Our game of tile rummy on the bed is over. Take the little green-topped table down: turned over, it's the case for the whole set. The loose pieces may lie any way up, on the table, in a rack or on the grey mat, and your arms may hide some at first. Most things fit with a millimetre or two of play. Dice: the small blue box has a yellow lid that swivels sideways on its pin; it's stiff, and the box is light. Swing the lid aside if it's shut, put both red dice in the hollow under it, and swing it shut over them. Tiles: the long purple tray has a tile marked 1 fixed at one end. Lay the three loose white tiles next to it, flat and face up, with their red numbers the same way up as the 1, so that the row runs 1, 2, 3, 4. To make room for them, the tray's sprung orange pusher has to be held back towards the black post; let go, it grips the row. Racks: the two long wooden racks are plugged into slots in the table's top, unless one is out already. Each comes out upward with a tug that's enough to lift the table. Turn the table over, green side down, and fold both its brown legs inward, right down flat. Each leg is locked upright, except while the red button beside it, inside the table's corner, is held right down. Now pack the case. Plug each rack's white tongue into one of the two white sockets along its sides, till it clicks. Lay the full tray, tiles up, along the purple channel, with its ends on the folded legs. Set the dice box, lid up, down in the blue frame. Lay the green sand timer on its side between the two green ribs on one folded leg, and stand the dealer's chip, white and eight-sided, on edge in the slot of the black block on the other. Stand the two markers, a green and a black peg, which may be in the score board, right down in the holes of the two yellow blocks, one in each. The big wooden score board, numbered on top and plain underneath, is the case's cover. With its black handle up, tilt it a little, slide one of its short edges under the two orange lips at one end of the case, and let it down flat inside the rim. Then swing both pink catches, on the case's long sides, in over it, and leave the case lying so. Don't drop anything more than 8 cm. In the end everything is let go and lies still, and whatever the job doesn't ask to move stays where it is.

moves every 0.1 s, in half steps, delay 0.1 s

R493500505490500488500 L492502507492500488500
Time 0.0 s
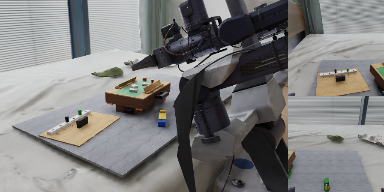C520 R599551571426545550556500583095 L504545433424540552557500582095

R486498509479500475500 L485500513483500476500
R476500515472500467500 L478502518478500469500
R474504515471500465500 L474506517477500466500
R474512515471500463500 L475514519477500464500
R471514518471502463500 L476514525479502465500
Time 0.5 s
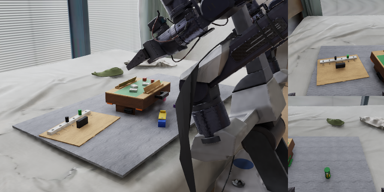C520 R595550574438566541556501583095 L500545436435561545557500582095

R469520518471502463500 L471520520476500468500
R469526518474500462500 L471524520476500468500
R466532513473498463500 L473530523477502466500
R466536515474500462500 L474532527477502466500
R468542516474500462500 L473538523476500468500
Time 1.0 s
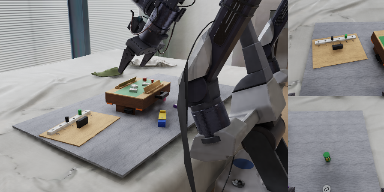C520 R588555578461588526558502582095 L494550441455583532557499582095

R468546514474498462500 L476542525477502466500
R473548512477500462500 L479544522478502469500
R476544509480500469500 L481540520481502473500
R480538506483500474500 L486534515484502478500
R489522504489500483500 L492520510490500488500
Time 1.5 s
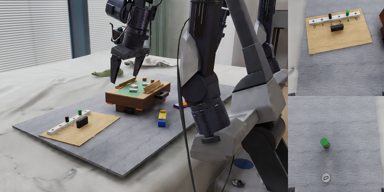C520 R582564581487599510558500582095 L489559446477596516558500582095

R494510501495500495500 L492518507494500490500
L494516507494502490500
L490516506494500490500
L492516507494500490500
L492516507493500492500
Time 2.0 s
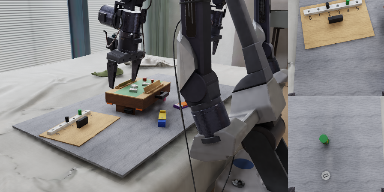C520 R581566581492599506557500582095 L488563448486598510558500582095

L492516507493500492500
L493514505493502492500
L495508505497500495500
L497504503
hold
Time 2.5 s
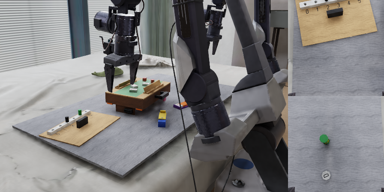C520 R581566581491599506557500582095 L487566448491599506558500582095

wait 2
R483498494501488506500 L498498518507512504500
R468496489503476515500 L501494535513524507500
R461494483502470519500 L503492544518530510500
R463492480502470519500 L505492542519530508500
R463490480504470519500 L506490540518530510500
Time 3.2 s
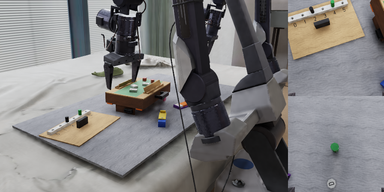C520 R575565580481598506544503590095 L487565455489598516570496572095

R463490480504470519500 L503488542516530510500
R466488478504470519500 L507486542516528510500
R466488476504472519500 L507486542518528512500
R467486474504472519500 L510484541520530512500
R467484474504470519500 L510482539518528512500
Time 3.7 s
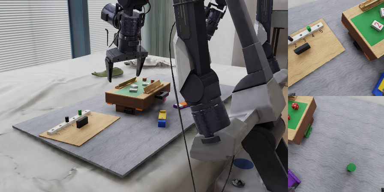C520 R565562575464593502519505598095 L489562465487594533586494550095

R473484476504472517500 L508482537516526512500
R478486479505478515500 L510484531514522509500
R481488482503482513500 L509488524511518506500
R490492488503490507500 L505492513507510504500
R494494490503492507500 L504492511507508506500
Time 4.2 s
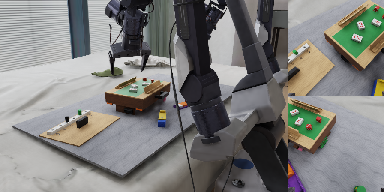C520 R559559570452588497499503600095 L491559473488588545594496533095

R492494490503490507500 L504492511507510506500
R492492490503490507500 L505490513507510506500
R490492490502490509500 L503490513507510506500
R490492490502490509500 L505490513507510506500
R494494490501492506500 L504492511505508505500
